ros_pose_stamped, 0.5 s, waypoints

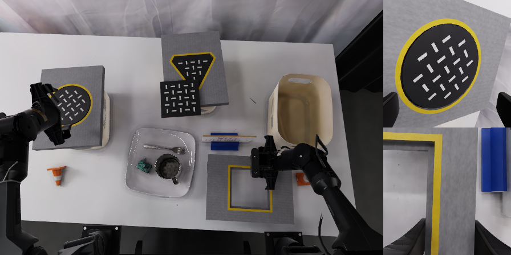R 264 -199 72, 5 35 -93, 100 -2 4, 45. L 375 394 228, 52 14 -84, 81 24 54, 100. Camera 148 3 859, 29 2 -96, 4 -100 -1
right_pose: {position: {x: 0.2638, y: -0.1987, z: 0.0723}, orientation: {x: -0.698, y: -0.693, z: -0.144, w: 0.111}}
right_gripper: {position: 0.0449}
left_pose: {position: {x: 0.3750, y: 0.3943, z: 0.2281}, orientation: {x: 0.576, y: 0.767, z: 0.222, w: 0.175}}
left_gripper: {position: 0.0995}

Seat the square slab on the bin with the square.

right_pose: {position: {x: 0.2867, y: -0.2339, z: 0.1745}, orientation: {x: -0.787, y: -0.585, z: -0.183, w: 0.070}}
right_gripper: {position: 0.0000}
left_pose: {position: {x: 0.3752, y: 0.3942, z: 0.2280}, orientation: {x: 0.576, y: 0.767, z: 0.222, w: 0.175}}
